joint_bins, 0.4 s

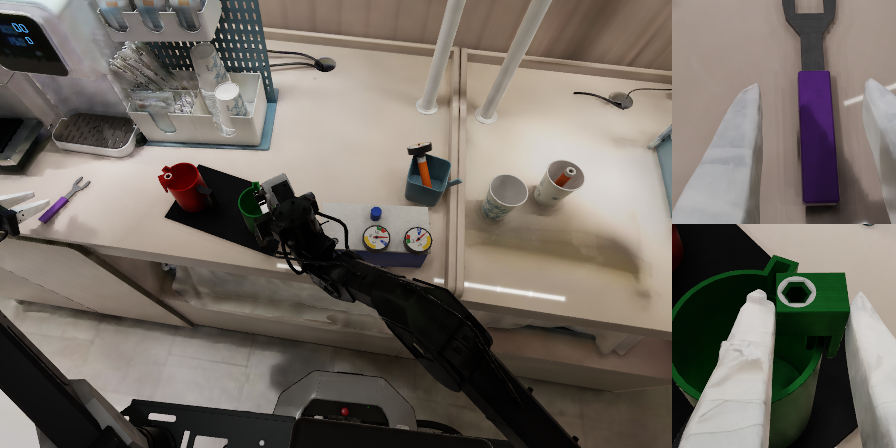R joints 53 157 -117 -23 -17 2, 455 199 109, 76 56 -33, 59 -80 -1, 26. L joints 56 164 -141 46 -59 64, 422 695 55, 78 -32 -54, -37 -93 2, 40. Camera 69 30 762, 45 4 -89, 10 -100 0

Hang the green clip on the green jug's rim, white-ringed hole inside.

128 131 129 125 128 128 0 128 128 128 128 128 128 104
